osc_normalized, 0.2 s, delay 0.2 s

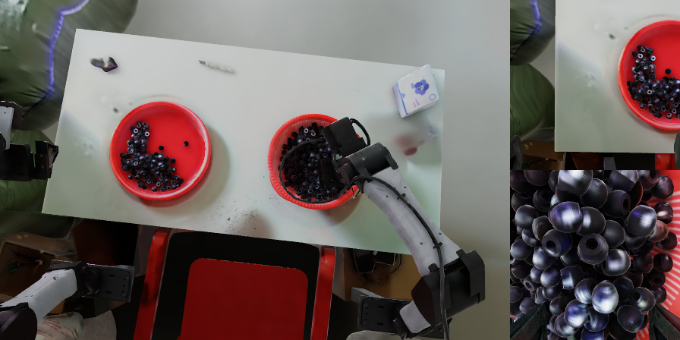R 325 -189 94, 10 2 -99, 25 -97 0, 67. L 267 438 307, 47 2 -88, 3 -100 -1, 98. Camera 143 -10 1060, 17 2 -98, 11 -99 0

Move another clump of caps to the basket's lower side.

[0.001, -0.002, 0.000, -0.003, -0.002, 0.000, -0.07, 0.000, 0.000, 0.000, 0.000, 0.000, 0.000, -1.00]
